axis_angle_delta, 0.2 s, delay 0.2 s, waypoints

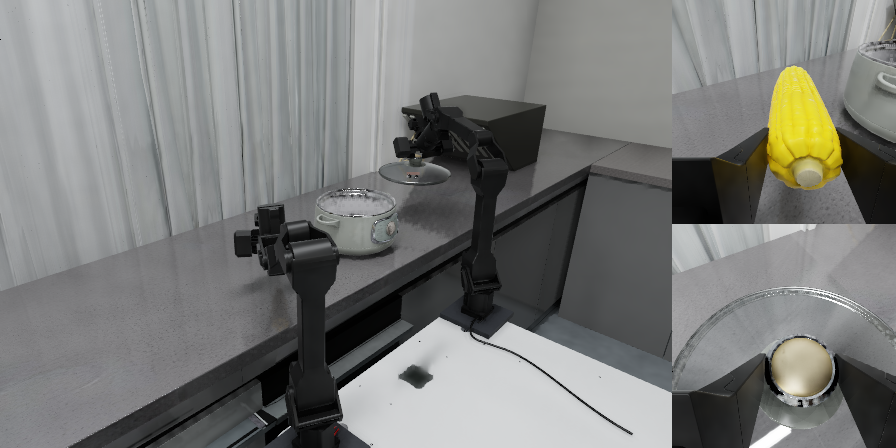R 383 -536 219, 64 -39 -66, -53 -85 0, 42. L 397 48 129, 75 -62 -22, -64 -77 0, 39. Camera -465 751 638, 62 -67 -40, -73 -68 0

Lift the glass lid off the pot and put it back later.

right position: -0.1 -0.1 0.0; rotation: -0.81 0.56 0.18 0.2; gripper: 0.0
left position: 0.5 -1.3 0.8; rotation: 0.70 0.48 -0.53 0.3; gripper: 0.0
